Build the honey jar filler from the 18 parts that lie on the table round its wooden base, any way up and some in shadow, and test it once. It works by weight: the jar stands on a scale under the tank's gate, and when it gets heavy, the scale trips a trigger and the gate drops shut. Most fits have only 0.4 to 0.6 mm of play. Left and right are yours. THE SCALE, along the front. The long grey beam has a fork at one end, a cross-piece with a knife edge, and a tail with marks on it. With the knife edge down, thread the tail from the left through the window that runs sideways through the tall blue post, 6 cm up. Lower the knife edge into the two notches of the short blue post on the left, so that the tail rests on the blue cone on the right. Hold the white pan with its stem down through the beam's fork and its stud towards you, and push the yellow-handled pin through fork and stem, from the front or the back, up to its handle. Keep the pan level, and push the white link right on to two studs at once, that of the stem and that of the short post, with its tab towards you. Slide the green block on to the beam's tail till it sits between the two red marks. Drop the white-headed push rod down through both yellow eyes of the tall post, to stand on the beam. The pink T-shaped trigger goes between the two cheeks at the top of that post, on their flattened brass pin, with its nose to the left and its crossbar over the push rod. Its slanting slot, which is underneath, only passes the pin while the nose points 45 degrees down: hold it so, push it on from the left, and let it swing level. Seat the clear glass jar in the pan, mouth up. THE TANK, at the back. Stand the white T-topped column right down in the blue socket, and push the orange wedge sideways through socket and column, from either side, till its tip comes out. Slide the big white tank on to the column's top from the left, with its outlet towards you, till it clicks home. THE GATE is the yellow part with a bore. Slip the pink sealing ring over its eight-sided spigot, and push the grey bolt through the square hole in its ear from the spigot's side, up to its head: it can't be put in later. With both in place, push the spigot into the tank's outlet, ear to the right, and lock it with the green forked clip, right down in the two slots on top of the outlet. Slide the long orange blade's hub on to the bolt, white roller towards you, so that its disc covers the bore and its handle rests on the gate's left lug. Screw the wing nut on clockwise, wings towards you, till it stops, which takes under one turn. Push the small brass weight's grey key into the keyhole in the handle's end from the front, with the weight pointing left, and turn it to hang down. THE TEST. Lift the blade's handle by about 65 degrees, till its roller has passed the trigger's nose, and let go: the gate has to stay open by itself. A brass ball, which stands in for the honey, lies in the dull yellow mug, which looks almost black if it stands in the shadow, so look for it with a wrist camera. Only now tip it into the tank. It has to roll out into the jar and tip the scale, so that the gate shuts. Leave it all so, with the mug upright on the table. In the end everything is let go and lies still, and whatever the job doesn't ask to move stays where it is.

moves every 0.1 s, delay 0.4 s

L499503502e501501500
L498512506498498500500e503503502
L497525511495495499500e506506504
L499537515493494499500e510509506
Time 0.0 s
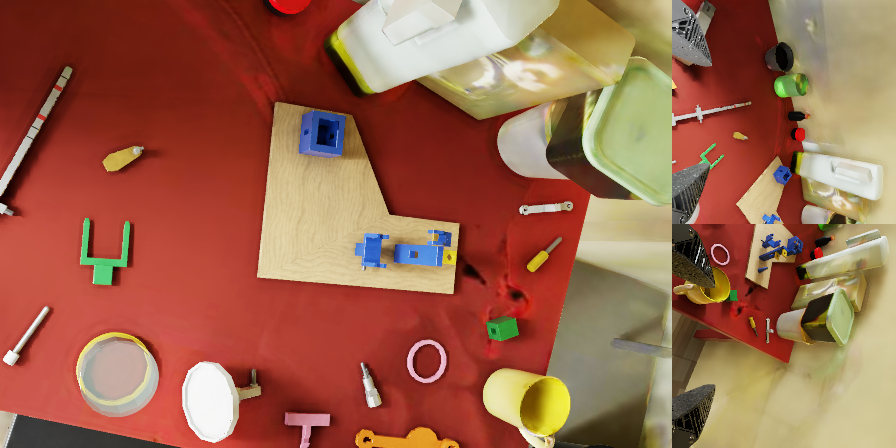C569 R678642169493559581600498509093e637653081 L468643236553558562577499436093e450653140

L502548517491493499500e513511507
L506557517490493500500e516513508
L511564515488494502500e518514508
L516567511487495504500e519514509
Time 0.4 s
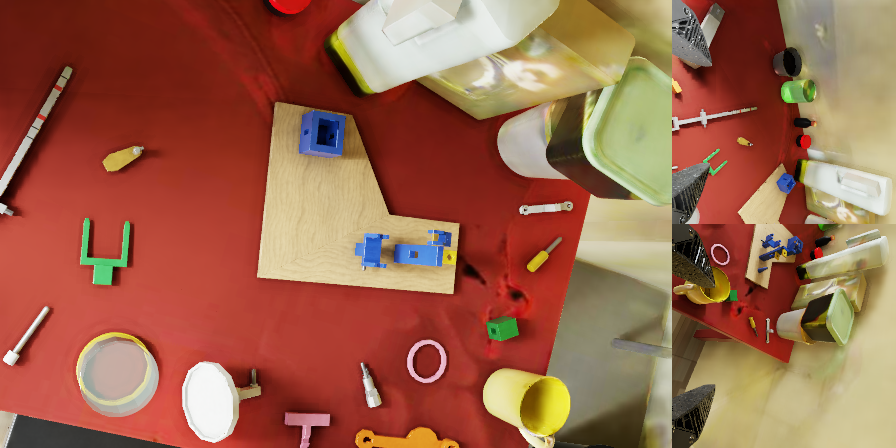C569 R678642169493559581600498509093e637653081 L465654241547563562582495442093e452656142

L522567508488496506500e520513508
L525563504489498507500e521512507
L527556500490500507500e520511506
L527547498492500508500e518509505
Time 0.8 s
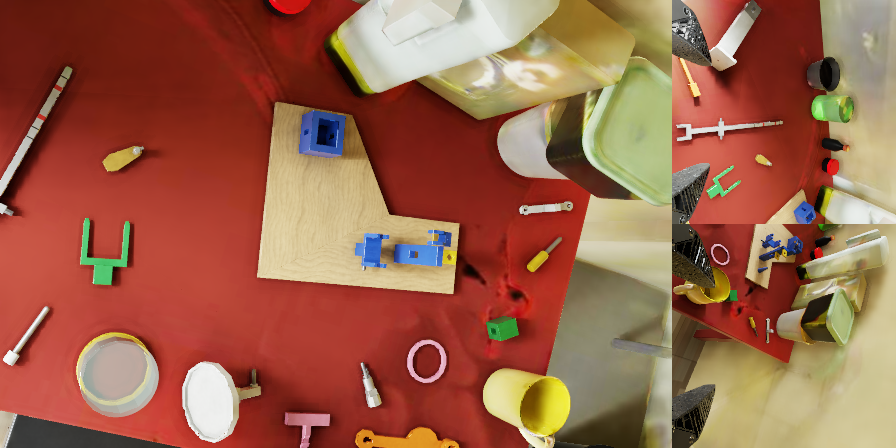C569 R678642169493559581600498509093e637653081 L467675246538573557587492451093e458660144

L524537497494501507500e515507504
L520527497496502505500e512505503
L512516498497501503500e507503502
L506506499e503502502
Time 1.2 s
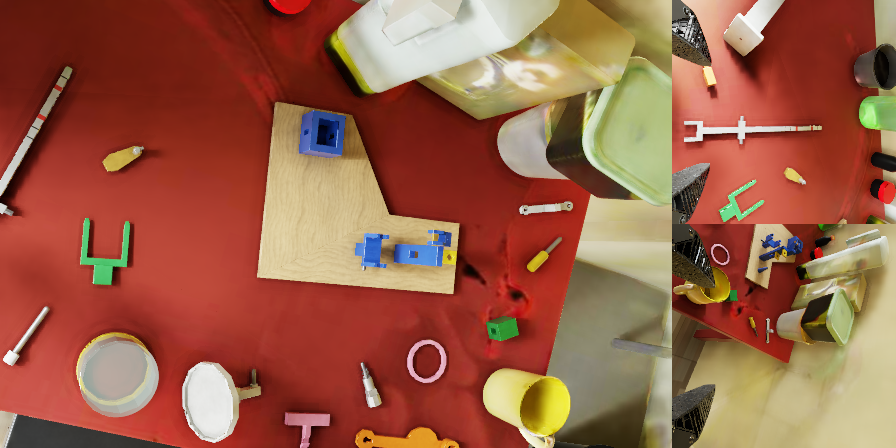C569 R678642169493559581600498509093e637653081 L476699247526584547589498455093e465664147

L502501500
hold
hold
hold
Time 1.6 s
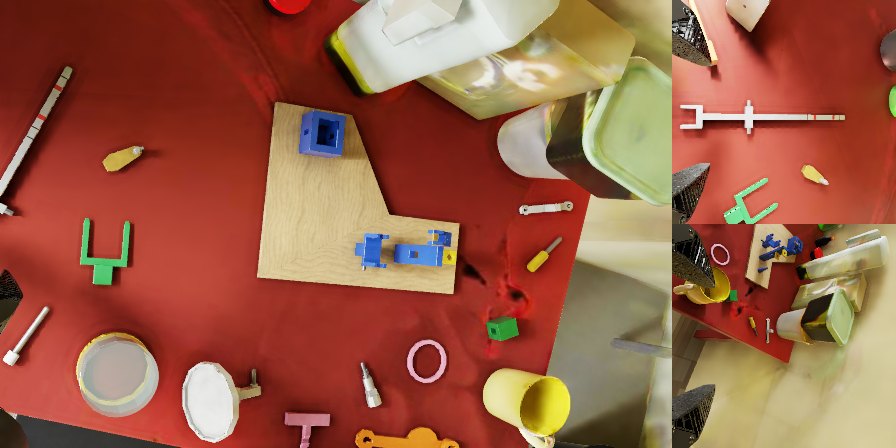C569 R678642169493559581600498509093e637653081 L480705246523587544589499454093e468666148

L500500501500500500460
L500500501500500500460
L500500500500500500460
L500500500500500501461
L500500500500500501476
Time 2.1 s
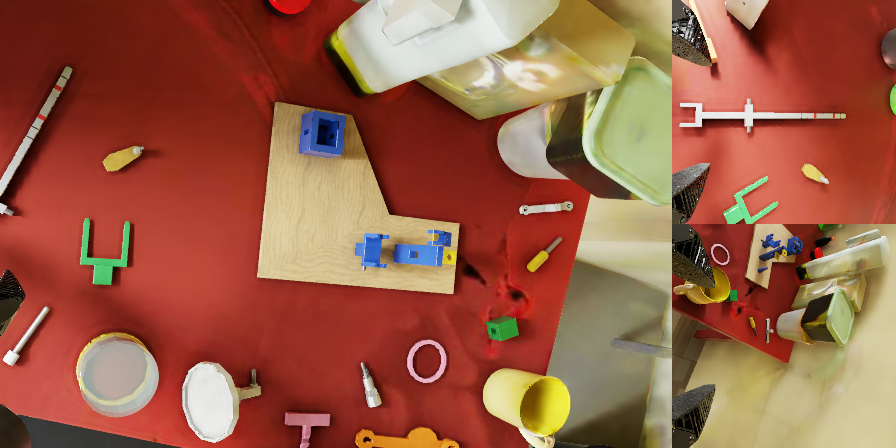C569 R678642169493559581600498509093e637653081 L480705246523587544589499454080e469666148

L501500500500500500485
L500499500501500500494
hold
hold
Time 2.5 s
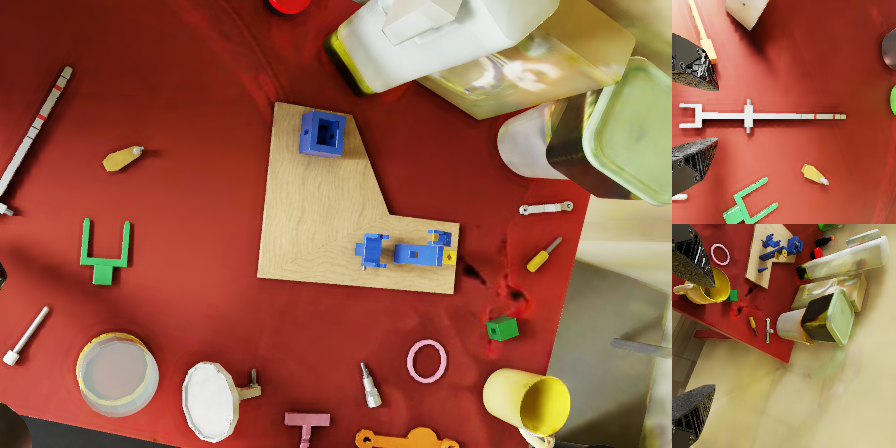C569 R678642169493559581600498509093e637653081 L480705246523587543589500454038e469666148

hold
hold
L501506502
L502511504
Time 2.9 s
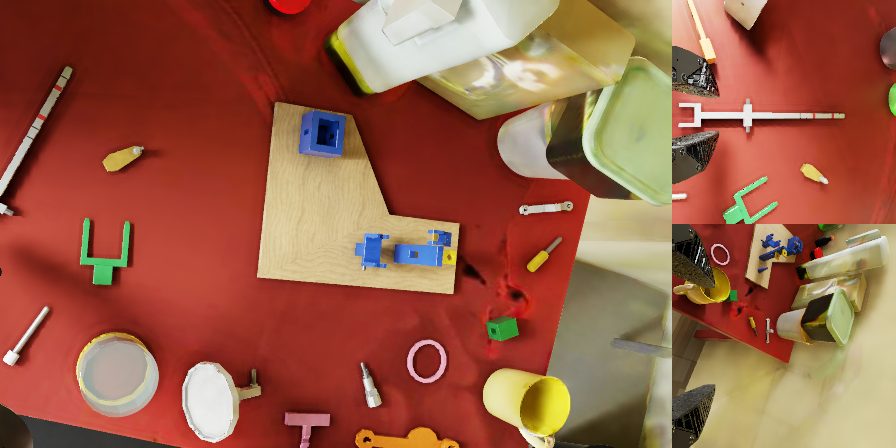C569 R678642169493559581600498509093e637653081 L480705246523587544589500454033e469666148

L504514505
L503514506
L504514506
L503514506
L504513506
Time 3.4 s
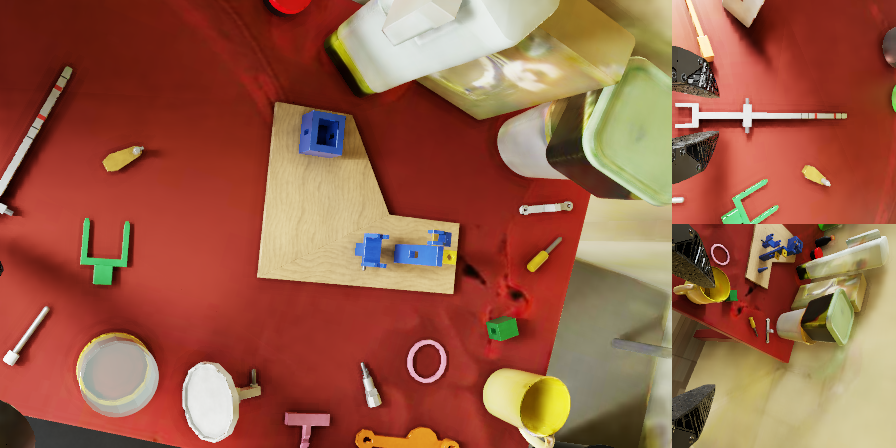C569 R678642169493559581600498509093e637653081 L481709248523587544589500454033e473667147

L504512506
L503509505
L502507504
L501503503500500500467
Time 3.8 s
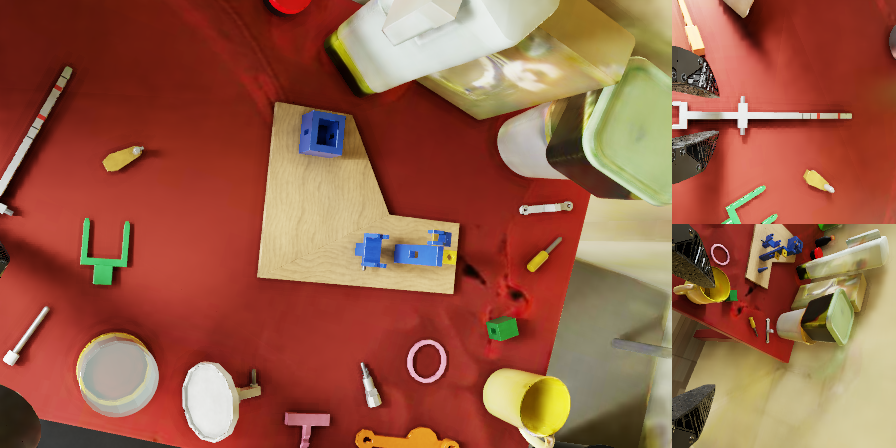C569 R678642169493559581600498509093e637653081 L482714250523587544589500454033e476669147

L501501501500500499467
L501500501500500500476
L500500501500500500493
L500500500500500500493
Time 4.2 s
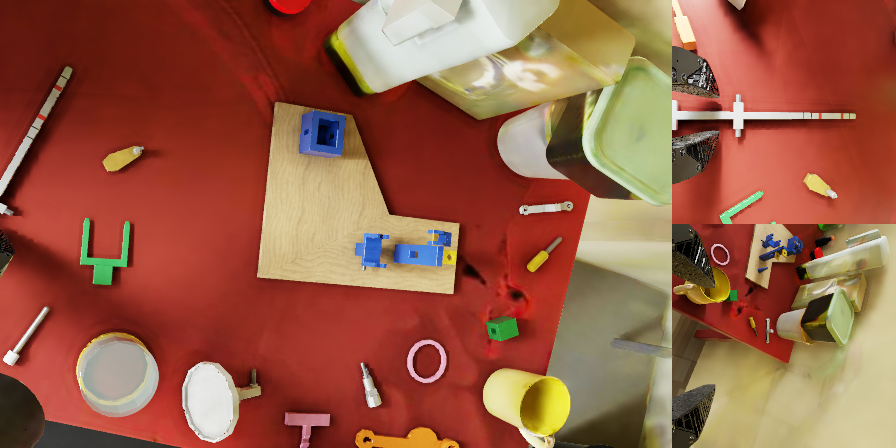C569 R678642169493559581600498509093e637653081 L483716251523587544589500454016e478669148

L500500500500500500493
L500494500
L500489500
L500472502
L501458502
L501469504
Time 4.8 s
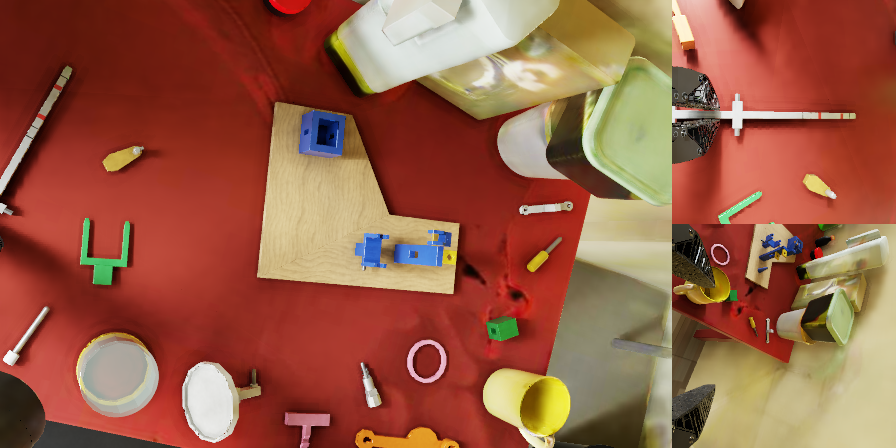C569 R678642169493559581600498509093e637653081 L483716251523587544589499454008e476668150

L501489503
hold
hold
hold
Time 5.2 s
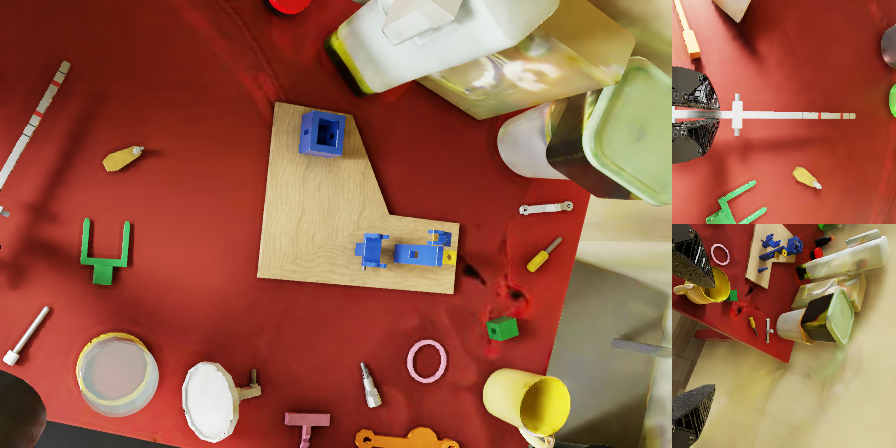C569 R678642169493559581600498509093e637653081 L482705251523587544589500454008e471667153

L510498503500503499493e500500504
L533493510500511496493e500499515
L563486517501520494493e499498529
L586480518501528493493e500495540
L597476510500535493493e500492548
L594475499499538496493e499487552
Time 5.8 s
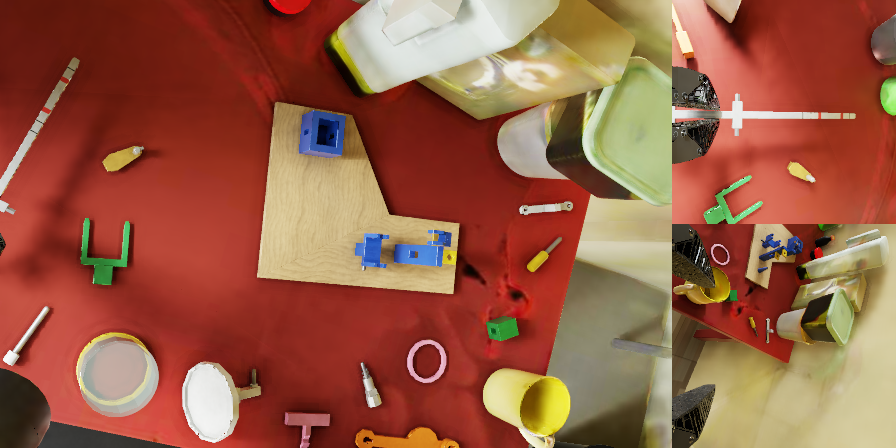C569 R678642169493559581600498509093e637653081 L488704252528586542586497449008e469666157

L583478487498537499493e498482552
L566483478497536502493e497479549
L546489475496532504493e497477543
L527494477496525506493e497478535
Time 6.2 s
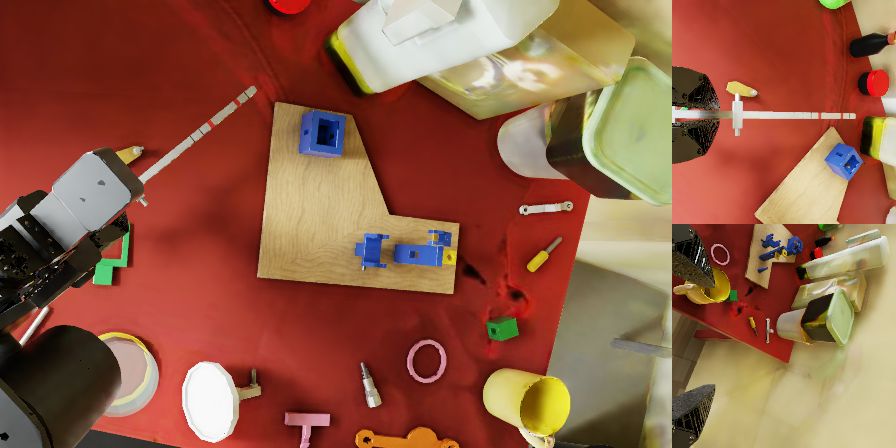C569 R678642169493559581600498509093e637653081 L525695255551583523554490416008e469663173

L513497482496518506493e497482526
L505499489498511504493e498488516
L501500497500504502493e499494507
hold
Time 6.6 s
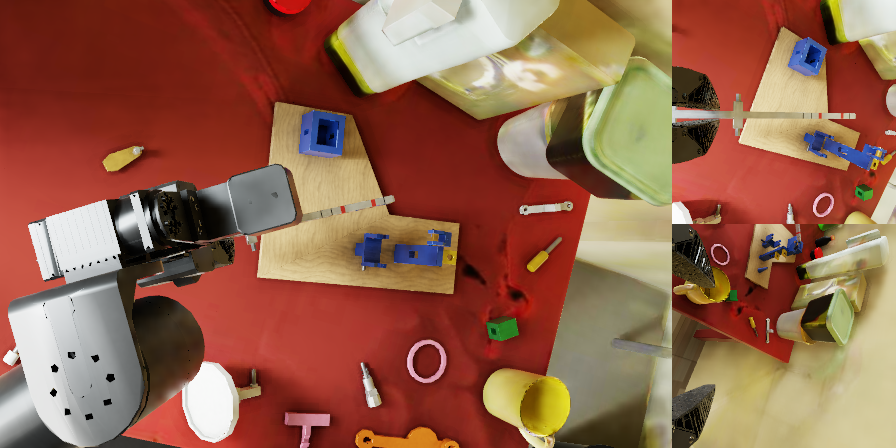C569 R678642169493559581600498509093e637653081 L546690244551585492510484402008e468655190

hold
hold
hold
hold
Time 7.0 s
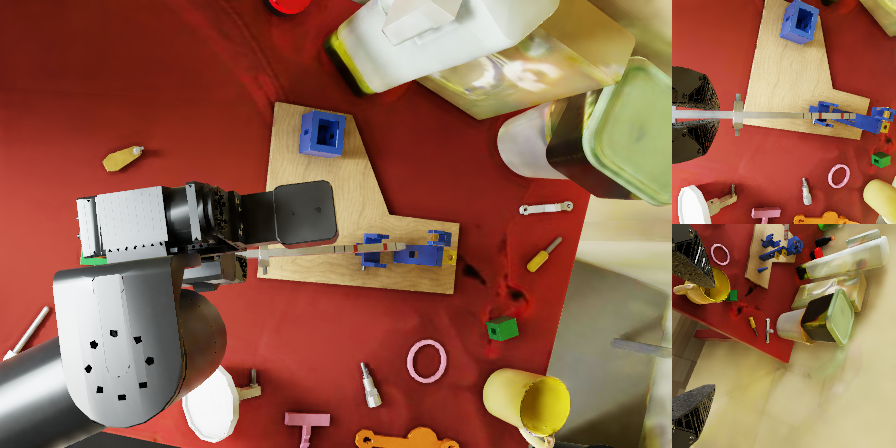C569 R678642169493559581600498509093e637653081 L547690242548587487504483401008e468652195

L506502503503503502493e502496506
L516508509509510507493e507489518
L522512513514515510493e510483526
L517511511512512509493e508485522
L507506505506506505493e504492511
L501502501
hold
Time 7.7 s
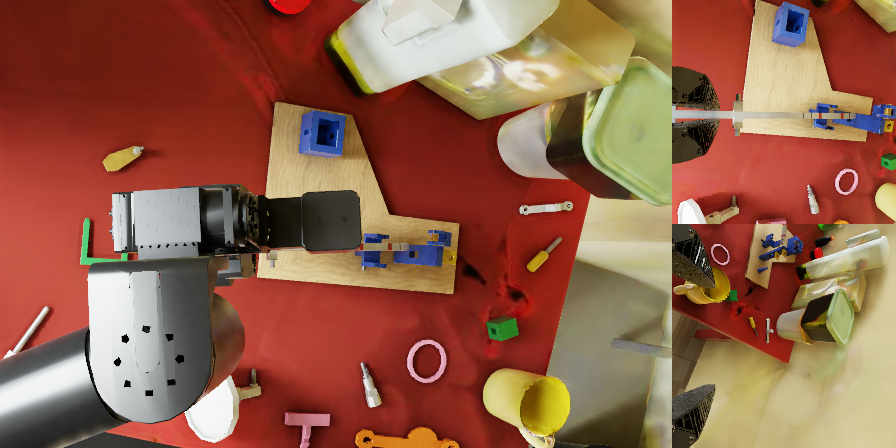C569 R678642169493559581600498509093e637653081 L552693246541591493494495400008e469649199

hold
hold
hold
L501500500
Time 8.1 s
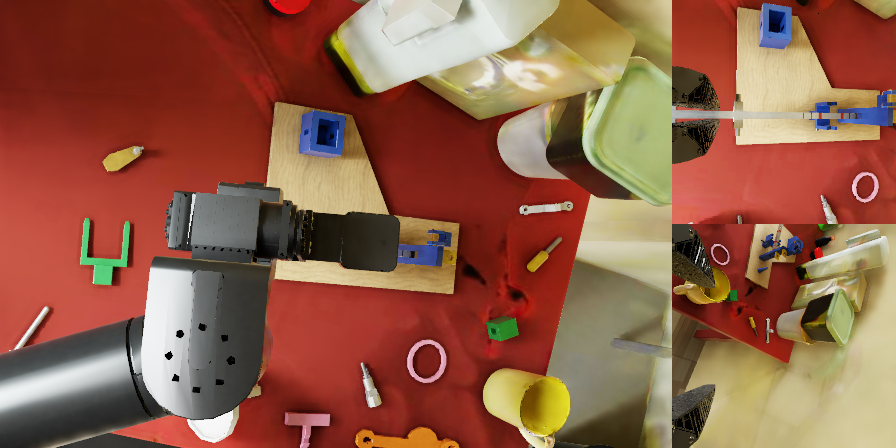C569 R678642169493559581600498509093e637653081 L554694247537593496489500401008e471646203

L502500500501500501493
L502500499
L503500498
L503500498e500494506
L504500499e500493507
L502499500
L502500499
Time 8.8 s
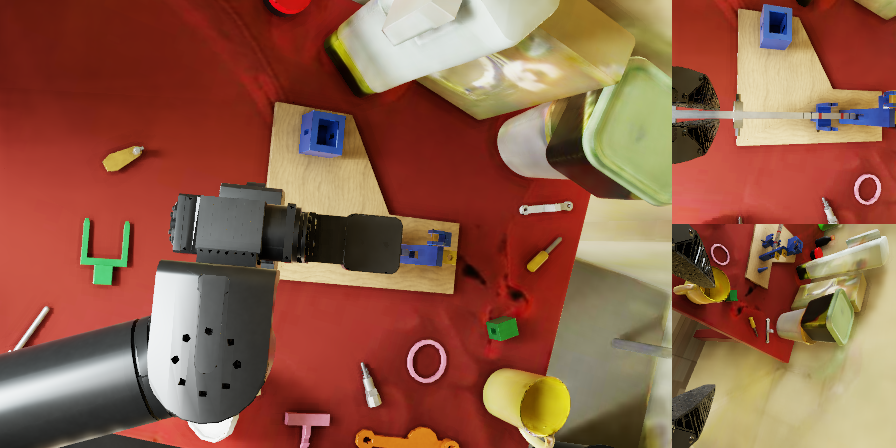C569 R678642169493559581600498509093e637653081 L554694247536593497489501401008e471646203

L502500499
L503500499
L504500499
L504501500
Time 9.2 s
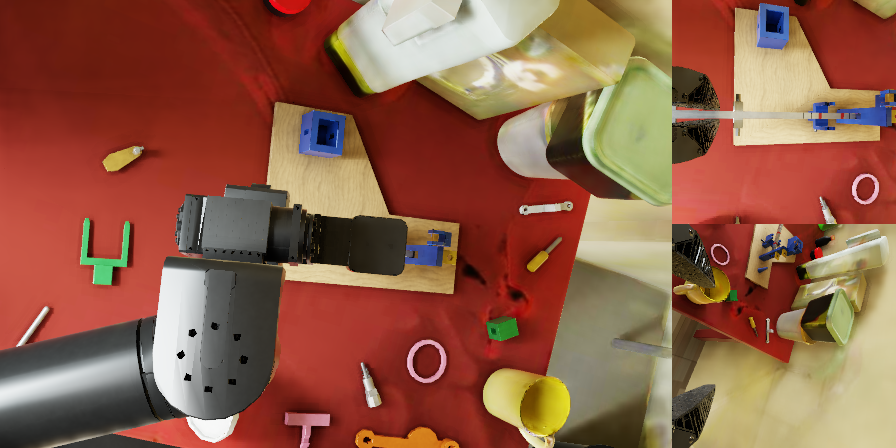C569 R678642169493559581600498509093e637653081 L555694247536593497489501401008e471645205

L503501500
L503500500
L503500500
L503500500
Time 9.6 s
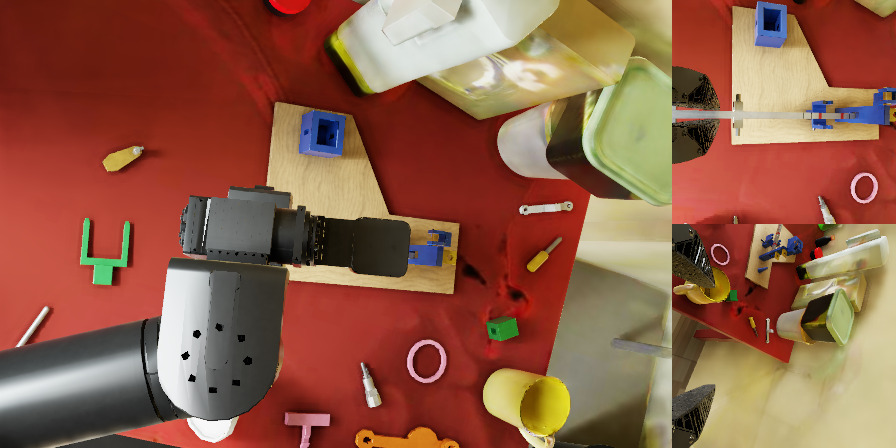C569 R678642169493559581600498509093e637653081 L557694246536593496489501401008e471645205

L503501499
L504501499
L504501499e502496504
L503500499e502496504
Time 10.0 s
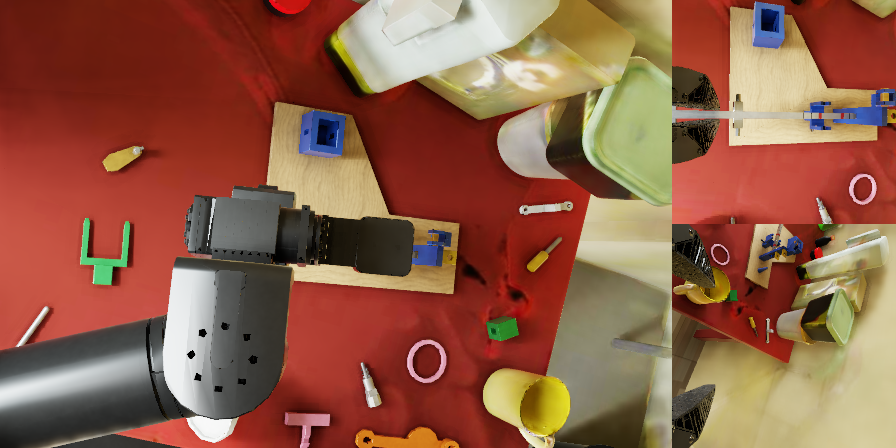C569 R678642169493559581600498509093e637653081 L557694247536593497489501401008e472645205

hold
hold
hold
hold
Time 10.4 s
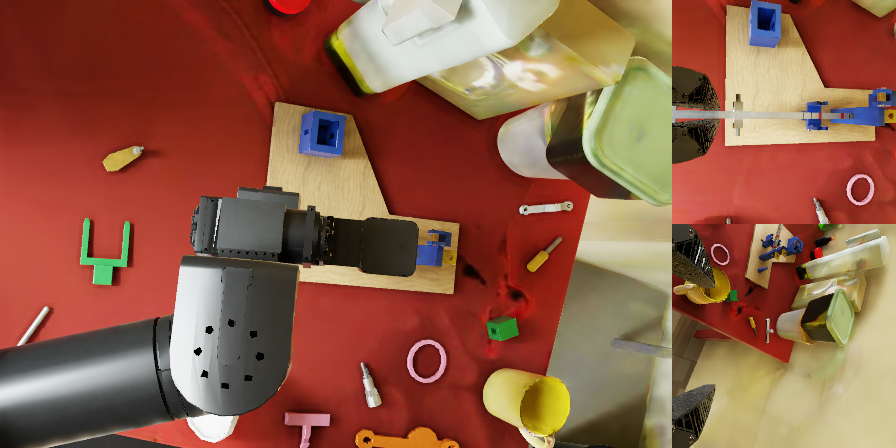C569 R678642169493559581600498509093e637653081 L558695246536593497489501401008e473644206

L506501499
L512502498
L516502498
L511502499
L511502499
L513503498
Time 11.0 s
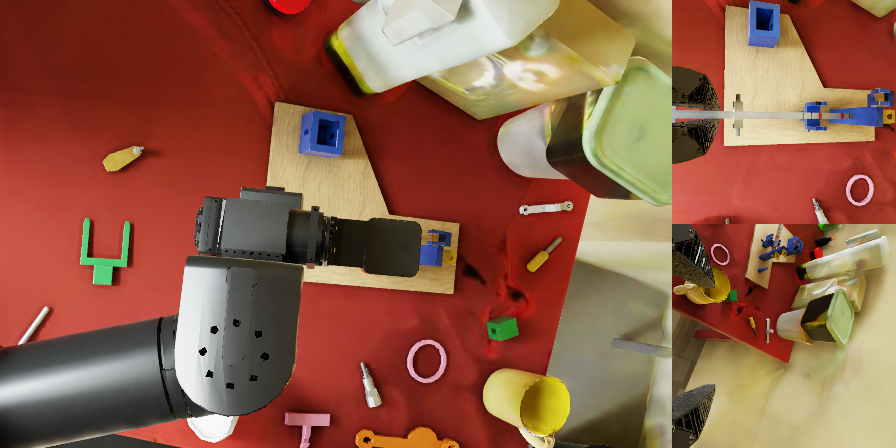C569 R678642169493559581600498509093e637653081 L561695246536593497489501401008e475644207

L516502498
L511502499
L511502499
L512502499
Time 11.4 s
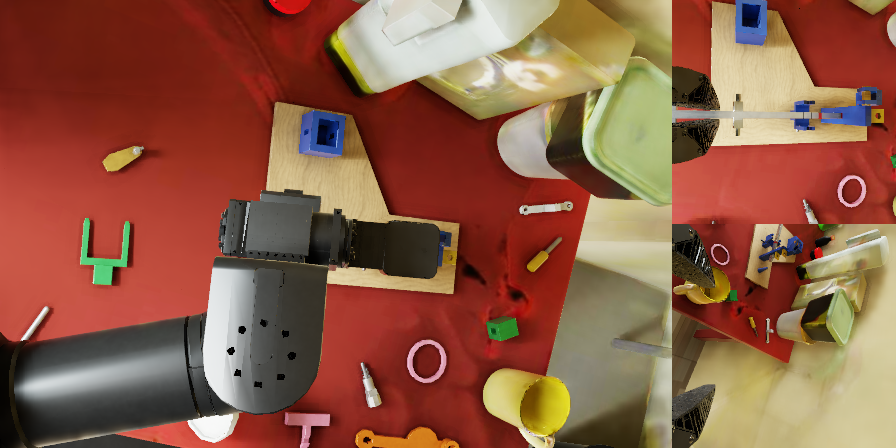C569 R678642169493559581600498509093e637653081 L565696245536593497489501401008e478645208

L514502499
L512502499
L510502499
L510502499
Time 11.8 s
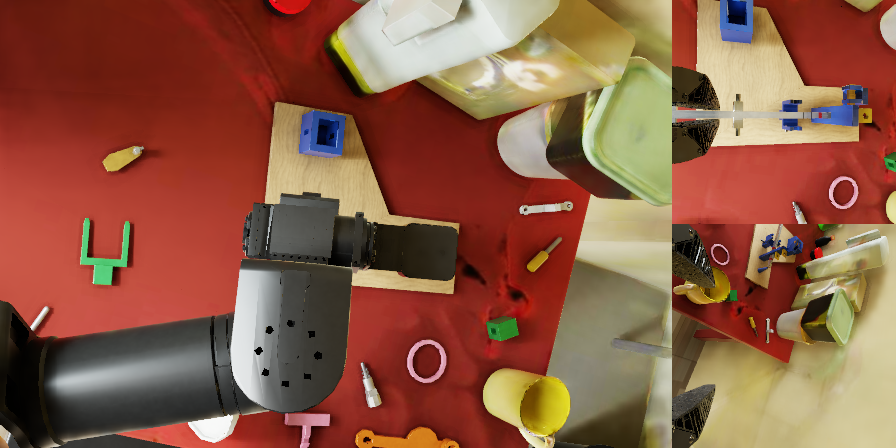C569 R678642169493559581600498509093e637653081 L570696245536593496489501401008e483645208

L509502499
L508502499500499501493
L507501499
L507501499
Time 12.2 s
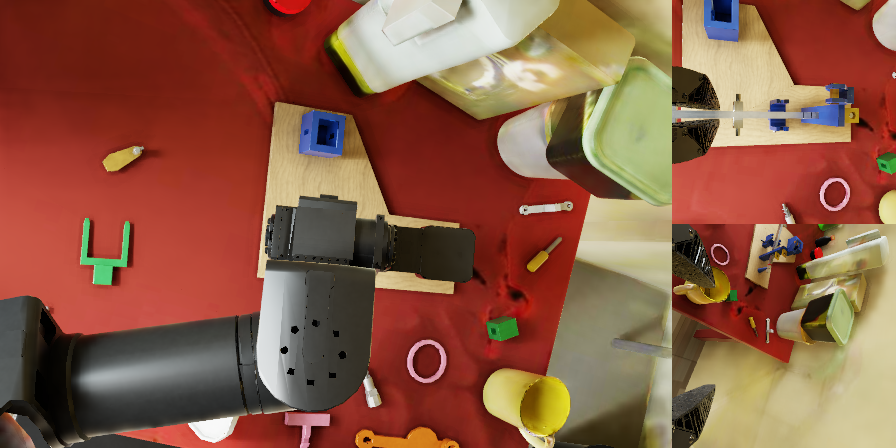C569 R678642169493559581600498509093e637653081 L574697245536593496489501401008e487646209

L505501500e507505497
L505501500e507505496
L505502499
L505502499
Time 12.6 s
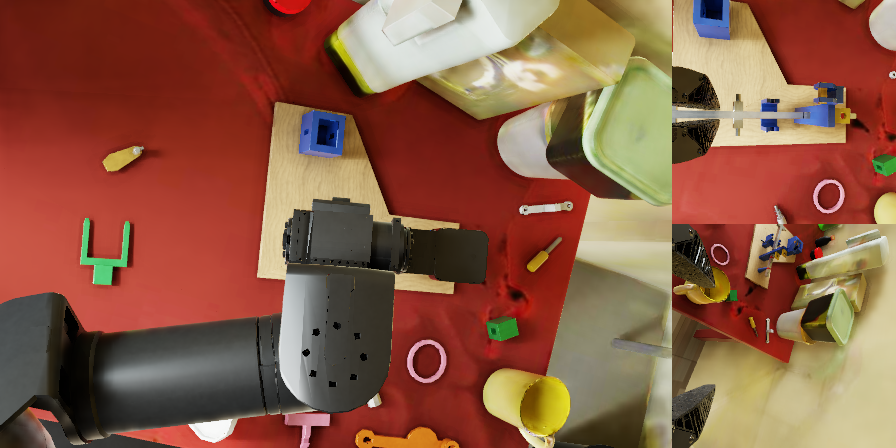C569 R678642169493559581600498509093e637653081 L577697244535594497489501401008e490646209

L504502500
L504501500
L504501500
L504501500
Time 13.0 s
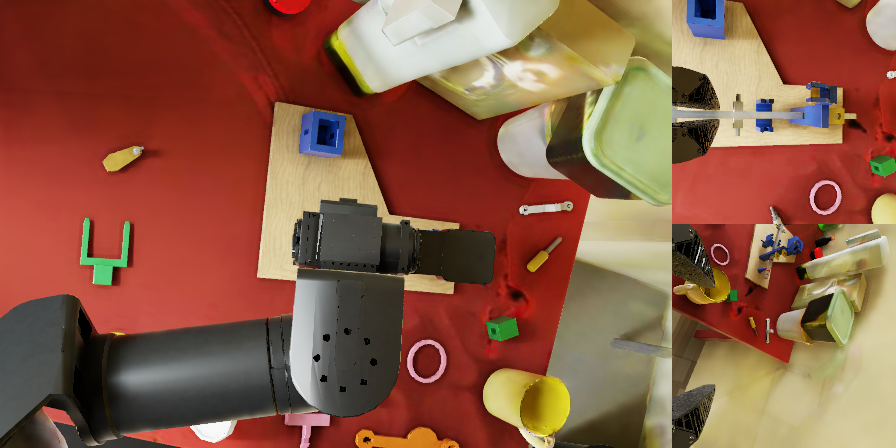C569 R678642169493559581600498509093e637653081 L579698244535594497489500401008e492647209

L503501500
L503501500
L503501500
L503501500
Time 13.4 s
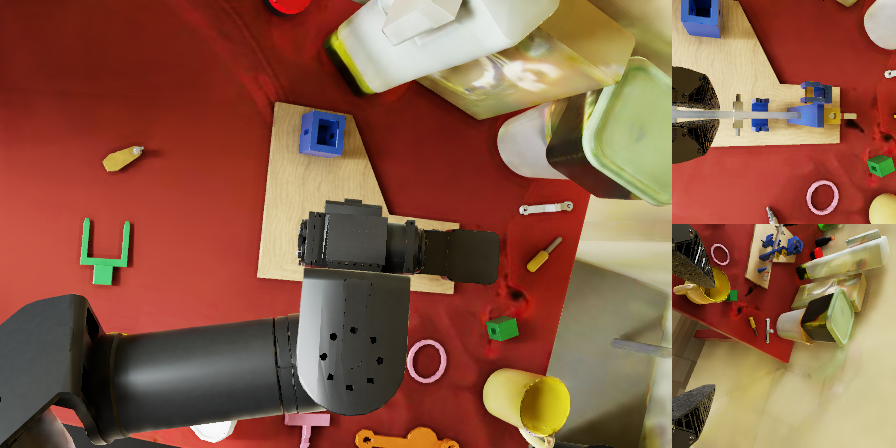C569 R678642169493559581600498509093e637653081 L580698244535594497489500401008e493647209

L503501500
L503501500
L503501500
L503501500
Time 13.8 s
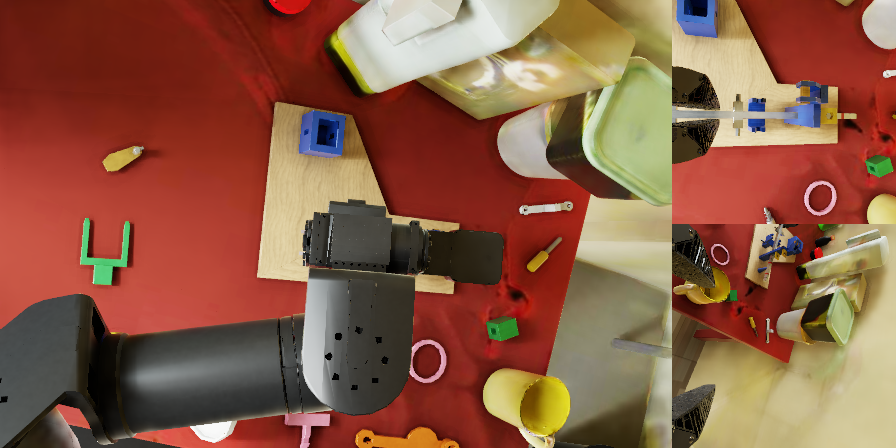C569 R678642169493559581600498509093e637653081 L581698244535594497489500401008e494647209

L503501500
hold
hold
hold
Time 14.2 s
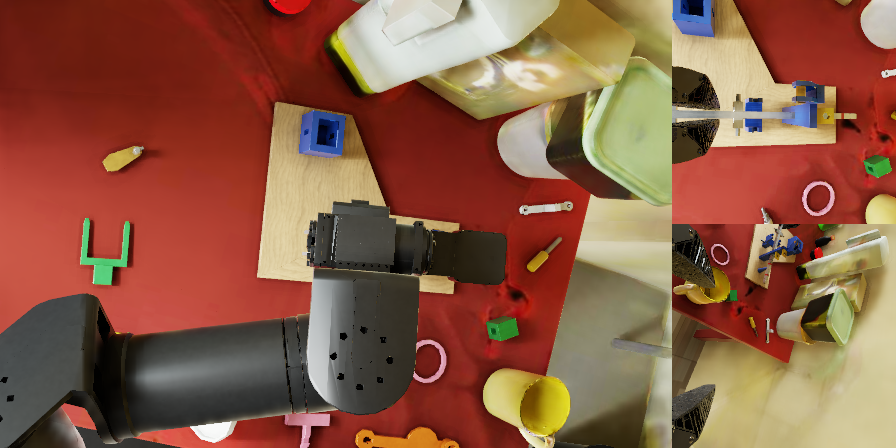C569 R678642169493559581600498509093e637653081 L582698244535594497489500401008e495647209

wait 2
L501500500
L502500500500500499493
L502500500
L503500500
L503500500
L503500500
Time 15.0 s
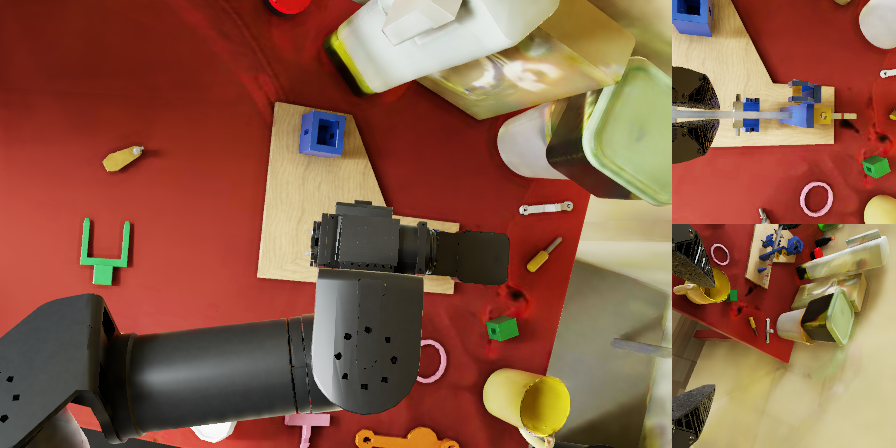C569 R678642169493559581600498509093e637653081 L582698244535594497489501401008e496647209

L503500500
L503499500
L503499500
L503499500
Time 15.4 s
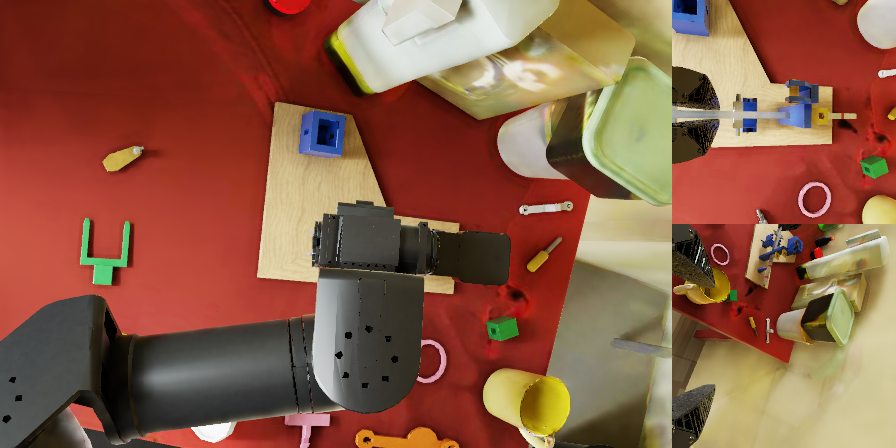C569 R678642169493559581600498509093e637653081 L583699244536593497490500401008e496648209

L503500500
L503500500
L503500500
L503500500
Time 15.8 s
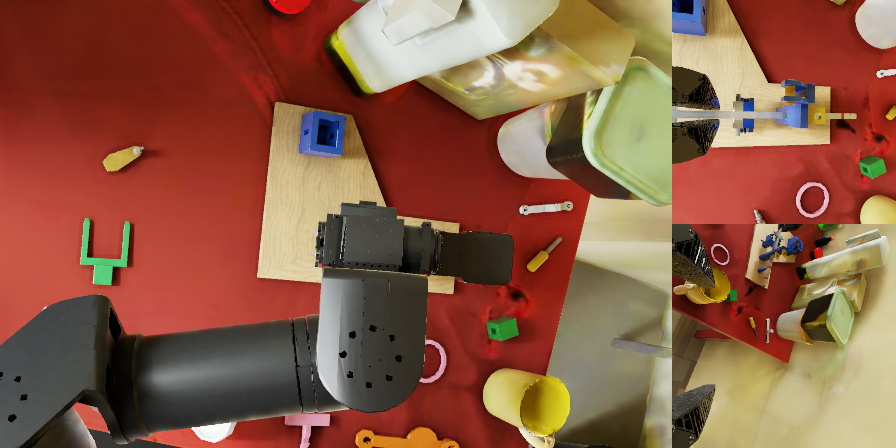C569 R678642169493559581600498509093e637653081 L584699243536593497489500401008e497648209

L502500500
L502499500
L503499500
L503500500
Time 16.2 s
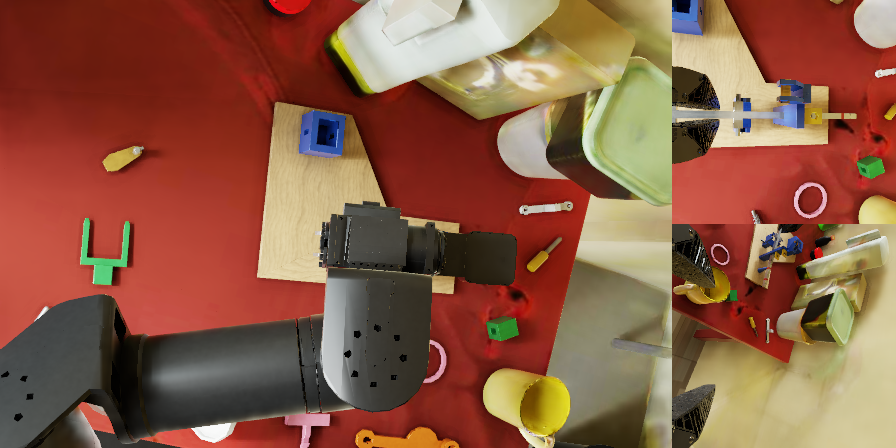C569 R678642169493559581600498509093e637653081 L585699243536593497490500401008e498648208

L503500500
hold
hold
hold
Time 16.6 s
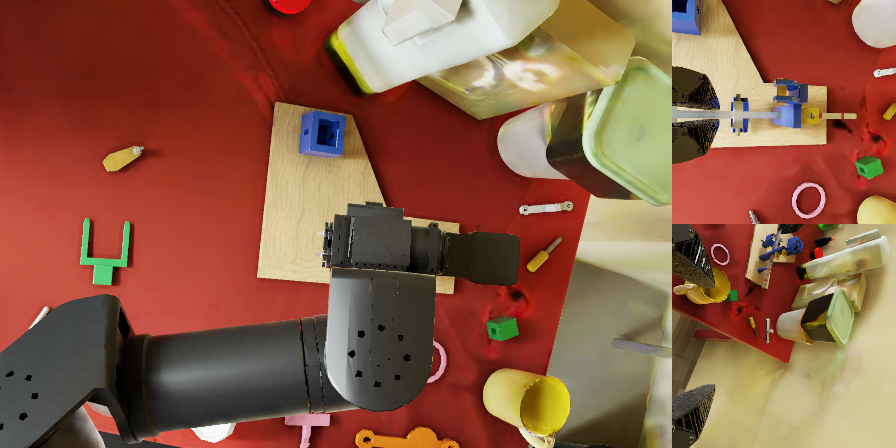C569 R678642169493559581600498509093e637653081 L586699243536593497490500401008e499648208

hold
L501500500500500497493
L501501500499500495493
L499503500499500494493
L499503500499500495493
L499502500499500497493
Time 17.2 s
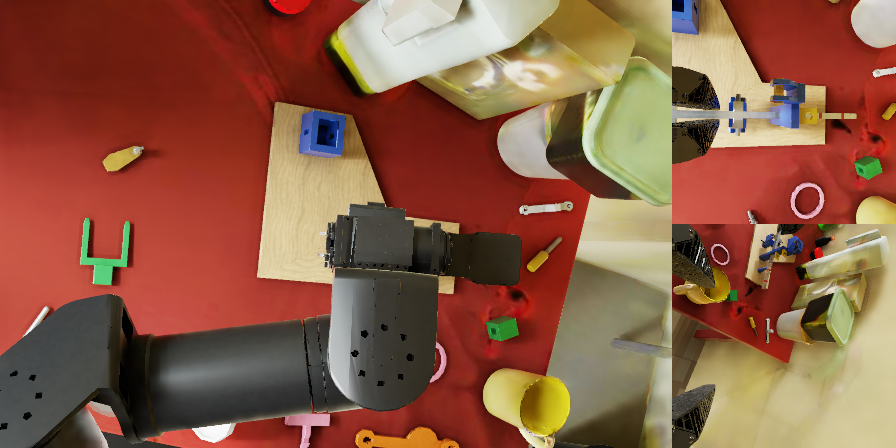C569 R678642169493559581600498509093e637653081 L587699243538593497489501401008e498649207

L499502500
L499502500
L498503500
L498504500
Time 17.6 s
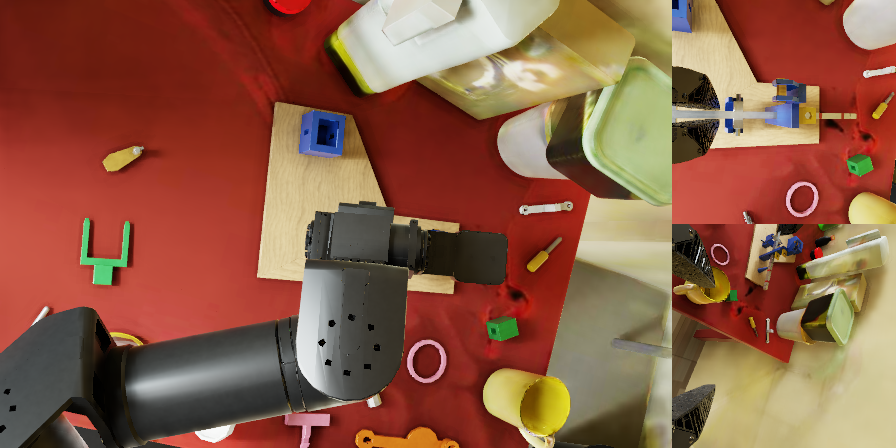C569 R678642169493559581600498509093e637653081 L587700243543590495489500401008e496651205

L498504500
L499504500
L500500500
hold
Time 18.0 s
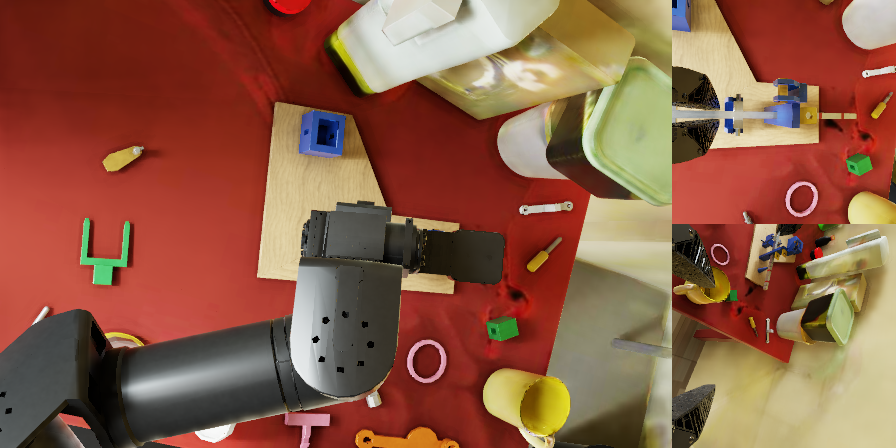C569 R678642169493559581600498509093e637653081 L587700243543590495489500401008e496652204

hold
hold
hold
L500500500500500500516
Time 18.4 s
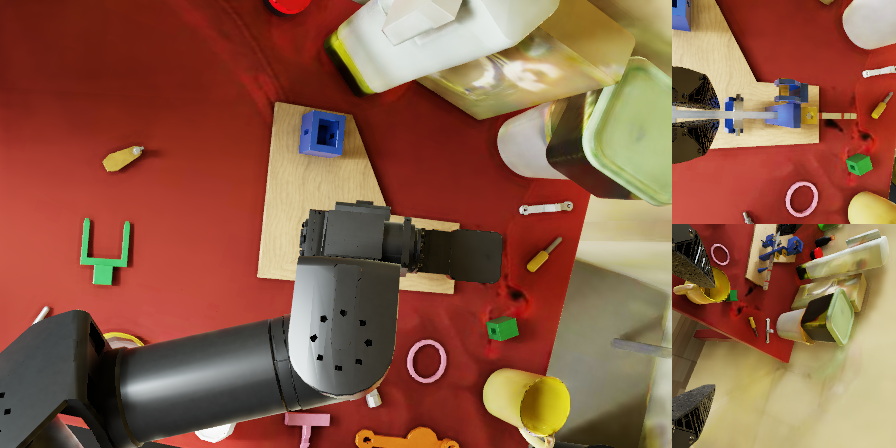C569 R678642169493559581600498509093e637653081 L587700243543590495489500401008e496652204

L500500500500500500516
L500500500500500500514
L500501500500500500506
hold
hold
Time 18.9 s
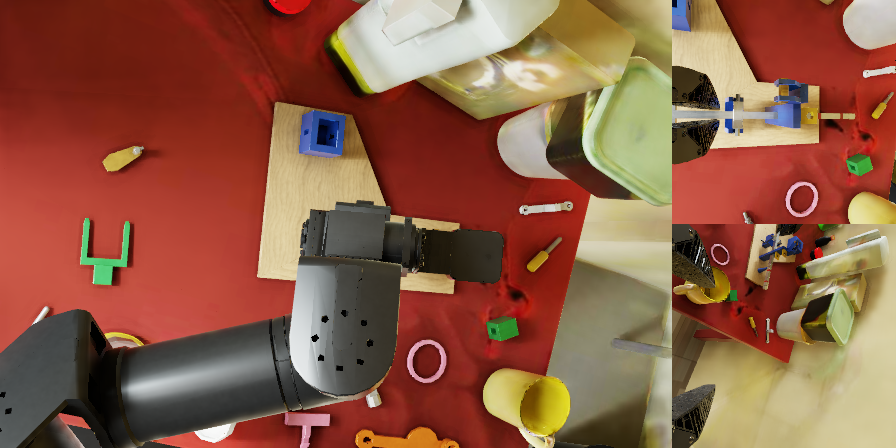C569 R678642169493559581600498509093e637653081 L587700243543590495489500401019e496652204

hold
hold
L497493500
L494486500
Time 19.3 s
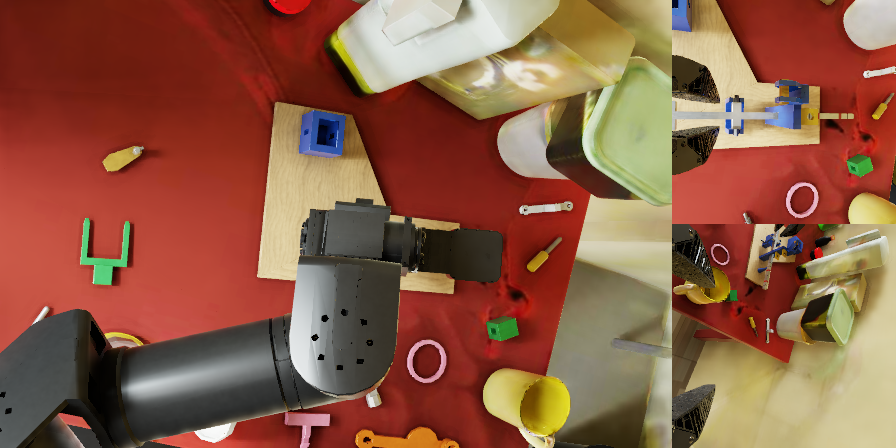C569 R678642169493559581600498509093e637653081 L587700243543590495489500401022e495651205

L489467502501500500511
L487452502501500500511
L493465504501501499509
L498487504
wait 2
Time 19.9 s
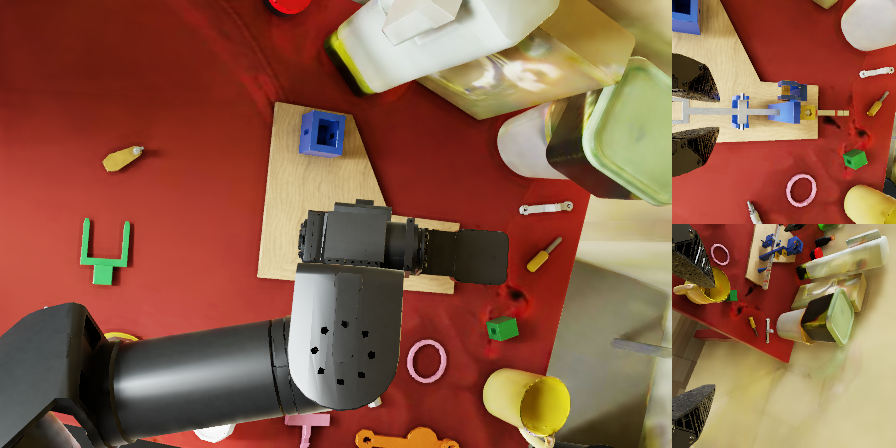C569 R678642169493559581600498509093e637653081 L583688243543590495489500401031e493648208

hold
hold
hold
hold
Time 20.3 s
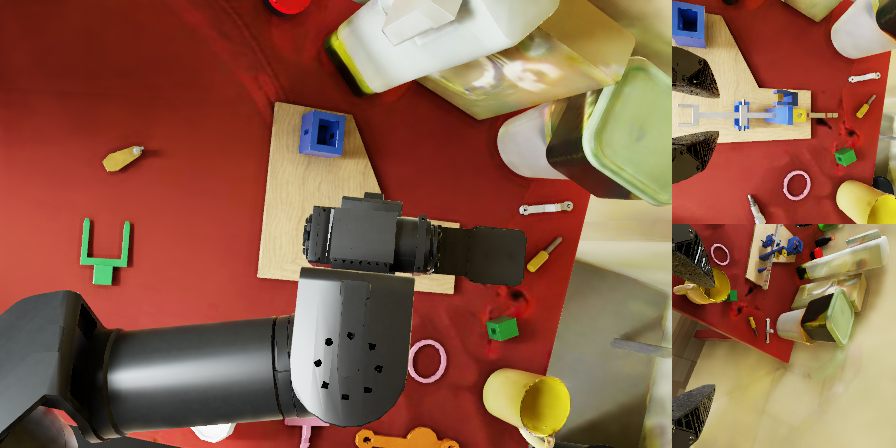C569 R678642169493559581600498509093e637653081 L583686244543590495488500401033e493644211

hold
L503498497501502500500e502498502
L513493488502509501500e506492507
L525487474505520502500e511484513
L532483461507530504500e516476519
L530484450508537506500e520468522
L521489445508541509500e521461523
L506496444509543513500e522455523
L487504448509543517500e521449521
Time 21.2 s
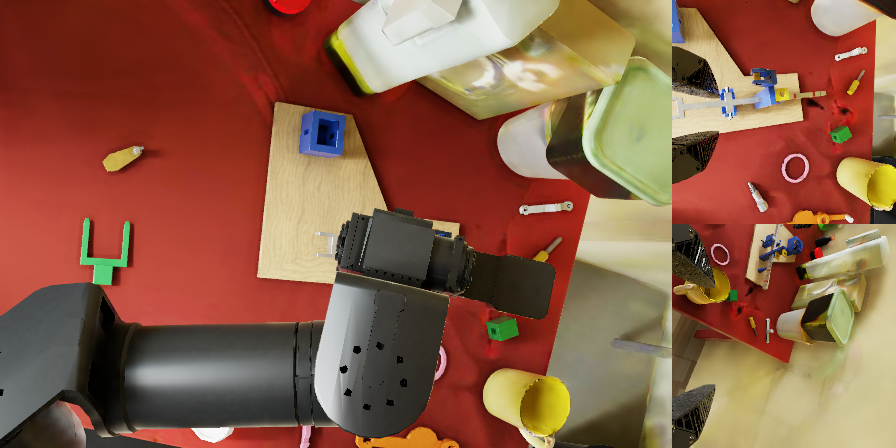C569 R678642169493559581600498509093e637653081 L592682232537592487458505409033e497637216

L469510457508541521500e520445517
L452513472508537524500e517444513
L441512486507532525500e514444509
L435509497505527525500e510447505
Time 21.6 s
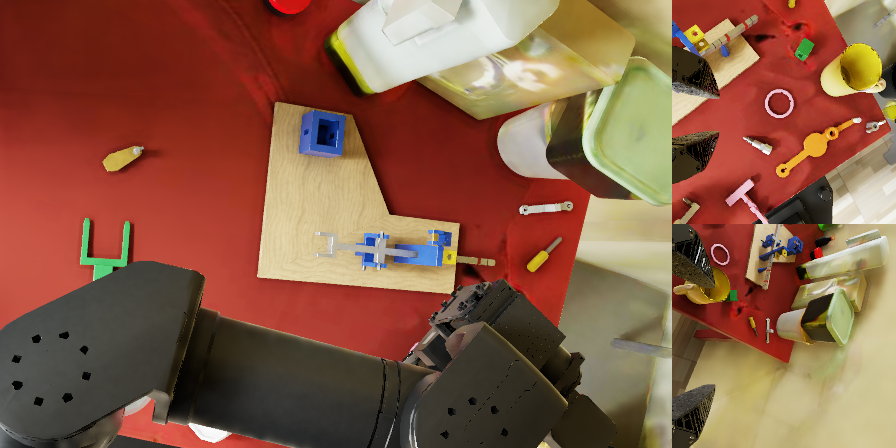C569 R678642169493559581600498509093e637653081 L594680211514597482417501444033e503622223

L437504506504520523500e508453501
L444500510503514520500e506460499
L456497510502510516500e504470498
L472497508502505510500e503482498
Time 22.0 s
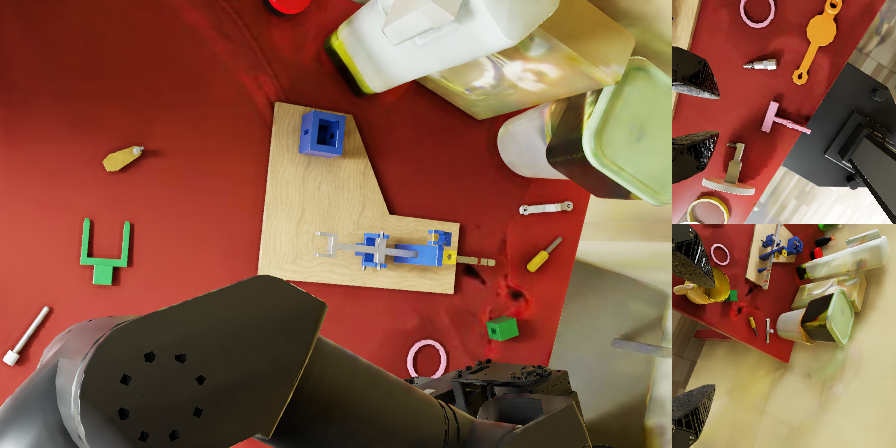C569 R678642169493559581600498509093e637653081 L569685203470595492405469489033e509600227

L488499504501502504500e501492499
L497500501
L499501500
hold
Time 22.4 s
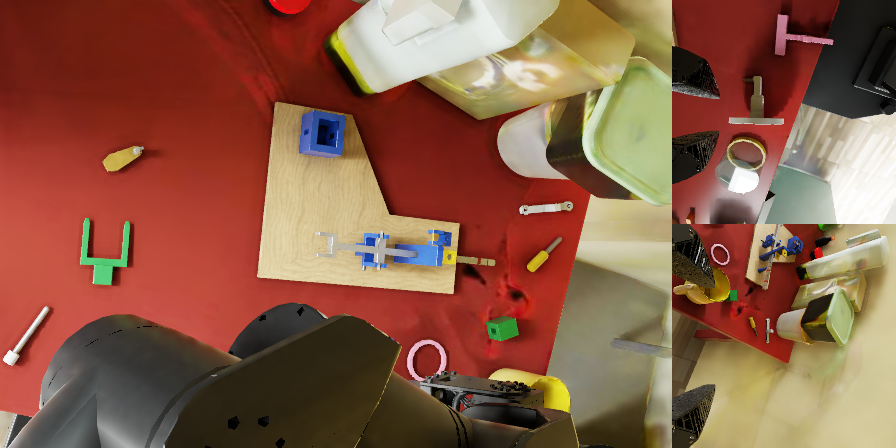C569 R678642169493559581600498509093e637653081 L554684206452588499412452499033e511590227

hold
hold
hold
L498506499
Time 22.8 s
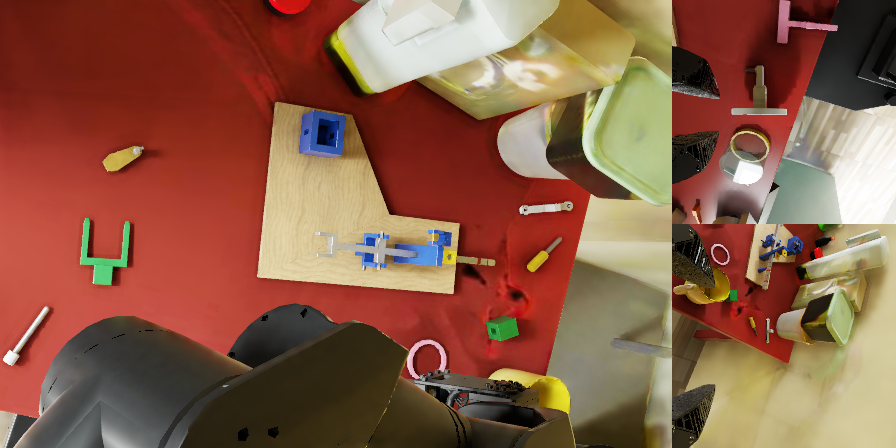C569 R678642169493559581600498509093e637653081 L553684206452588499412452499033e511589227

L496511499
L494515498
L494515498e504501499
L494515498e504501499
L495511500
L494512500
L493513500
